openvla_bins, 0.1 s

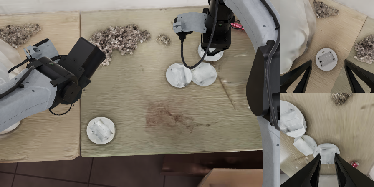R 181 -121 912, 1 44 90, 8 -90 44, 37. L -202 -29 850, -34 -11 94, 82 -52 23, 81. Camera 839, 1 -36 -93

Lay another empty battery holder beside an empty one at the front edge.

128 128 128 128 128 128 62 128 128 128 128 128 128 212
